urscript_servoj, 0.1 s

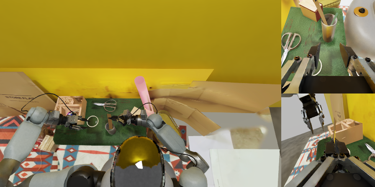R joints -41 70 -17 95 35 -17 -41, 349 220 198, 2 100 -7, 95 -4 -31, 2. L joints 129 -11 -83 -97 -42 -11 75, 295 348 188, 7 -74 -67, -100 -9 0, 40. Camera 53 3 1261, 42 2 -91, 8 -100 1
servoj([-0.7189, 1.2264, -0.2887, 1.6657, 0.6165, -0.3053, -0.7189]) # right
rq_move(249) # right
servoj([2.2492, -0.1946, -1.4422, -1.6910, -0.7244, -0.1916, 1.3157]) # left
rq_move(143) # left

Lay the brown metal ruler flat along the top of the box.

servoj([-0.7006, 1.2241, -0.2734, 1.7146, 0.6256, -0.3533, -0.7025]) # right
rq_move(255) # right
rq_move(145) # left
